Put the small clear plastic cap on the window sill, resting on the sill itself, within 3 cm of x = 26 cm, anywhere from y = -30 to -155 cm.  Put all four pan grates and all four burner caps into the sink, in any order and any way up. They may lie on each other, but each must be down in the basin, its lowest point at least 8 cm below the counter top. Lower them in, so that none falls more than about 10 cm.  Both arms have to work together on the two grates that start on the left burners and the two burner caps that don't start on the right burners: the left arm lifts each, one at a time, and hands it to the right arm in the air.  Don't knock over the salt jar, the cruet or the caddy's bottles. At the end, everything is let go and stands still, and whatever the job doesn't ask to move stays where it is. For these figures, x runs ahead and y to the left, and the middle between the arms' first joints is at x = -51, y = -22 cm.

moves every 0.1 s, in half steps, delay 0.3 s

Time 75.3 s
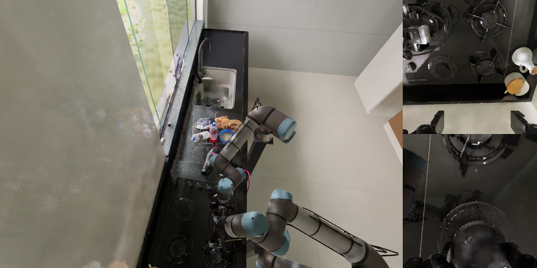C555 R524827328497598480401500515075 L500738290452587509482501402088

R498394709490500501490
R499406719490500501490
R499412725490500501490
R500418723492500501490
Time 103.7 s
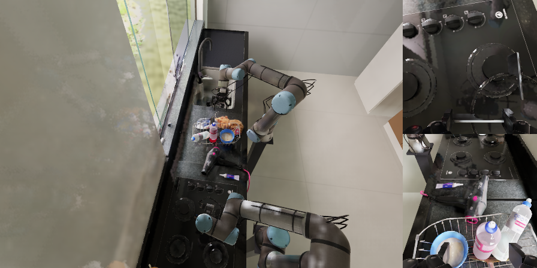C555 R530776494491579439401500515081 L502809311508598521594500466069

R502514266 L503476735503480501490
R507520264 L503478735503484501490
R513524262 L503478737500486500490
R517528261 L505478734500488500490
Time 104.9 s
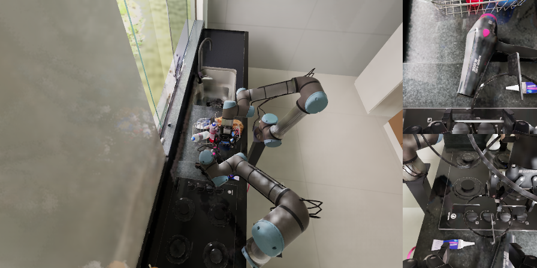C555 R531783414491579440401500515081 L503802391504597522599500485069

R505506479 L499498504
R503504490
R502502495
hold
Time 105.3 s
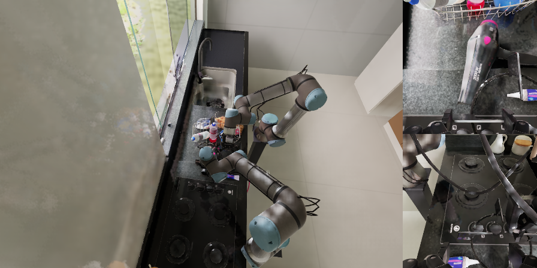C555 R533785399491579439401500515081 L503801396504597522599500485069

hold
hold
hold
hold
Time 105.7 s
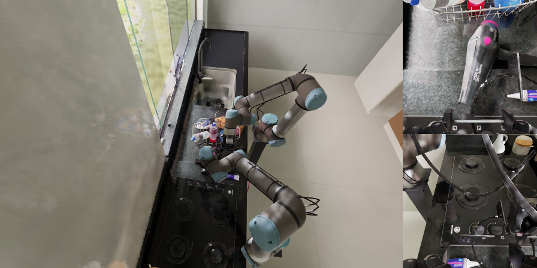C555 R534786398491579439401500515081 L503801396504597522599500485069

R497518486
R494538472
R492562454
R491582439
R493582439
R494576441
R495558455
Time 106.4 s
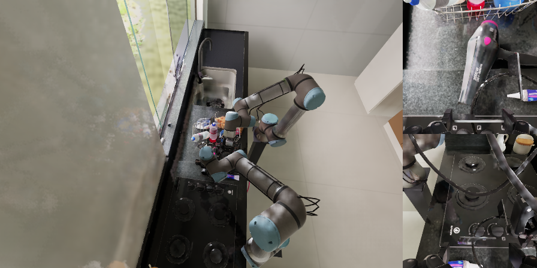C555 R533789395491579440401500515081 L503801396504597522599500485069

R496544465
R498528477
R500516487
R500508494500500500460
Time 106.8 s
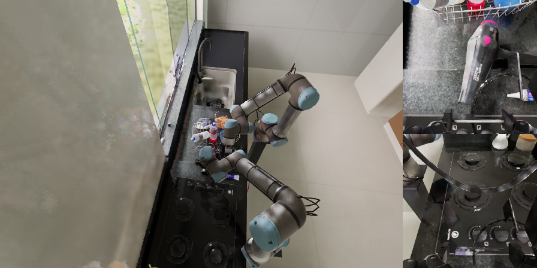C555 R532798388491579440401500515081 L503801396504598522599500485069

R499504498500500500460
R499502498500500500460
hold
R502500499499498498460
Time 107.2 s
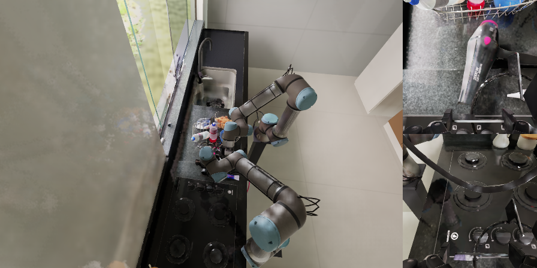C555 R532801386491579439401500515081 L503801396504597522599500485069

R502500499499498498460
R502500499499498498460
R502500499499500498460
hold
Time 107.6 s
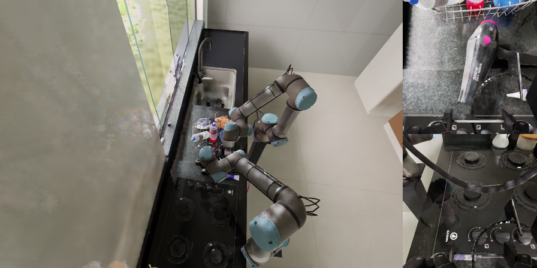C555 R532801386490579440401499515070 L503801396504598522599499485069

hold
hold
hold
hold
hold
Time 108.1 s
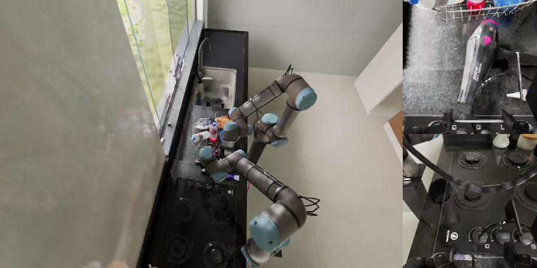C555 R532801386491579439401500515070 L503801396504598522599499485069

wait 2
L499498503501500502514
L499498503501500502512
L499498503501500502512
L498498501501500502512
L498498501500500500512
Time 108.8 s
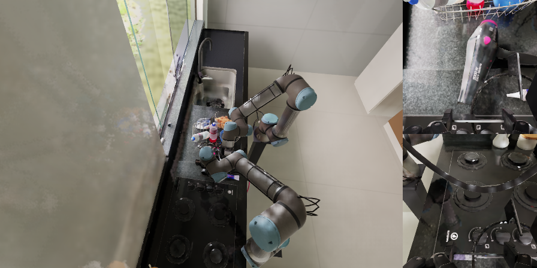C555 R532801386491579439401500515070 L503801396504598522599499485069

hold
hold
hold
hold
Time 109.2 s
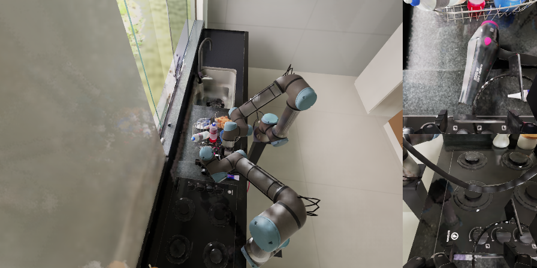C555 R532801386491579439401500515070 L503801396503597522599500485081

hold
hold
hold
R504498530 L498470494
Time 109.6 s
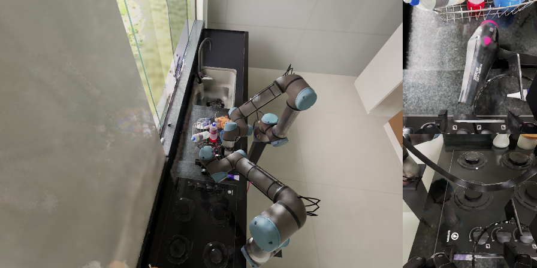C555 R532801386491579439401500515070 L503801396504598522599500485081

R508498563 L497440486
R507478614 L486406450
R504458656 L474382416498500501500
R491422679 L455416367494500502500
R482392689 L438458331492500503500
R473372692 L427500305491500503500
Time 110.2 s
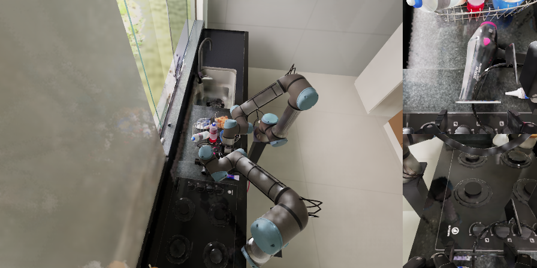C555 R533800393491579439401500515070 L502796394504598521599499485081

R466358692 L421530290488500502500
R470362702 L419548283488500502500
R474370709 L417556279488500502500
R482388719 L417558277488500502507
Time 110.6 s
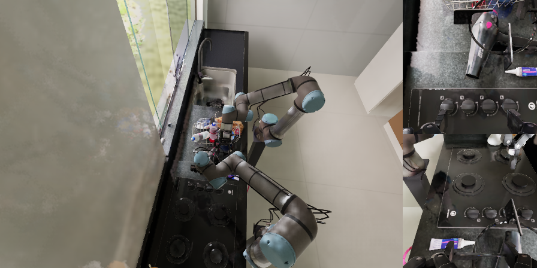C555 R530789415491579440401501515070 L495789376503598519599500485081

R489406727 L416560275488500502507
R498428734 L416560275488500502507
R505444740 L416562275486500503507
R510464745 L417564277486500503500
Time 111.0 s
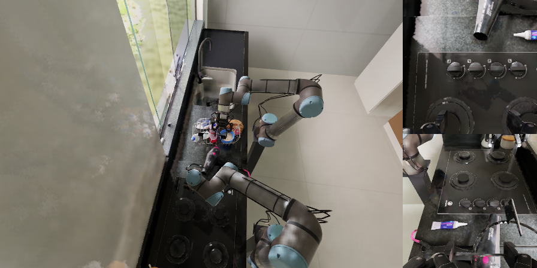C555 R527775436491579440401501515070 L486794353502599515599500485081

R516480747 L417564277486500503500
R520492748 L417566277486500503500
R523500749 L417566277488500502500
R525510750 L418574281488500502500
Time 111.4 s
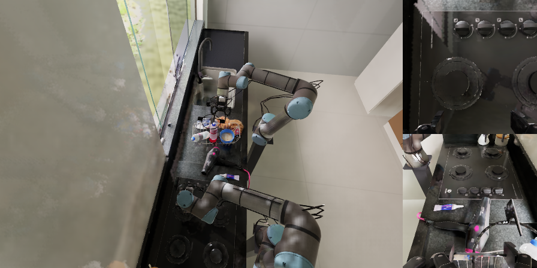C555 R526767468491579440401500515070 L475802323501600509599500485088

R527516749 L421586284490500501500
R529526749 L436614308492500501500
R533534747 L451638331494500500500
R534546745 L467640378
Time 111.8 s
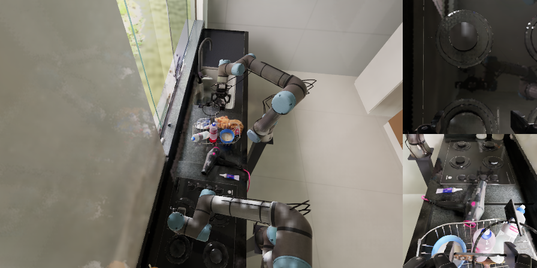C555 R528766498491579440401500515070 L464810297501600503599500485088

R535556742 L481634417
R538568739 L491600452
R541578736 L498566475
R544590731 L500538487
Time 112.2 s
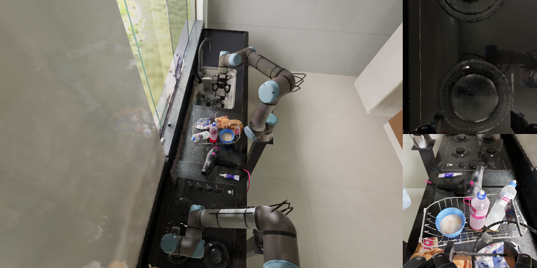C555 R531769524491579439401500515070 L458823278500600501599500485088

R545602728 L502518493
R547612721 L501510497
R547622717 L501504497
R548636708
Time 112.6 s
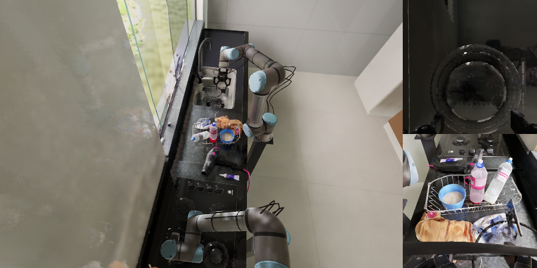C555 R536779556491579439401500515070 L457834272501600500599499485088

R547648698
R542670678
R537686659
R531708623
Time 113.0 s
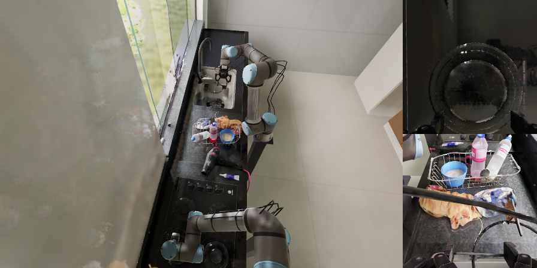C555 R541792582491579439401500515070 L457835271501600500599499485088

R525724593
R516736558
R510744535
R507734514
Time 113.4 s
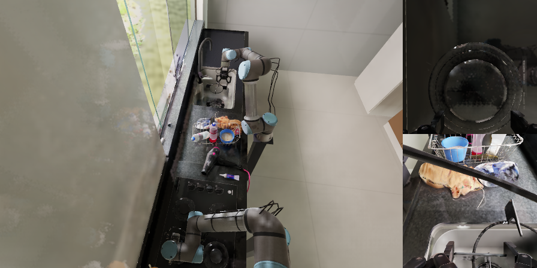C555 R545814601491579439401500515070 L457835271501600500599499485088

R504718505
R504682501
R504650499
R504602499500500500514
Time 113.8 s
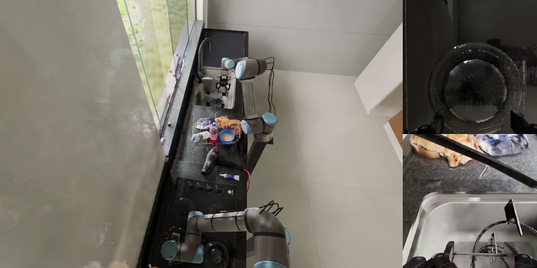C555 R546838607491579439401500515070 L457835271501600500599499485088

R504566499500500500511
R504536499500500500511
R504520499500500500511
R502510499500498500511
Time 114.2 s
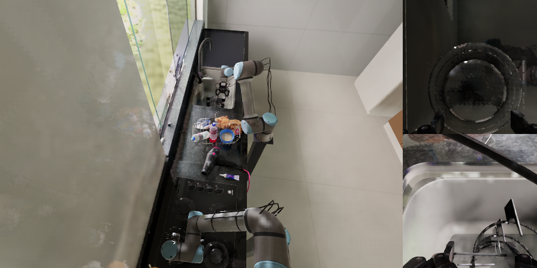C555 R546859607491579439401500515070 L457835271501600500599499485088

R502508499
R502504499
hold
hold
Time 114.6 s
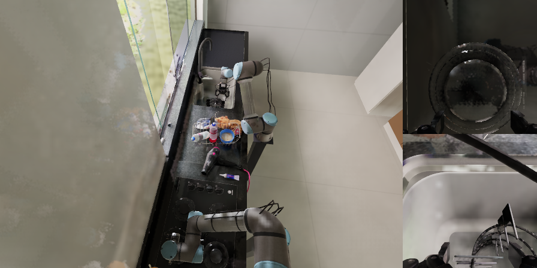C555 R546863607491579440401500515081 L457835271501600500599499485088

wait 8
L500514500
L497528499
L497536499
L499540498
L503534501
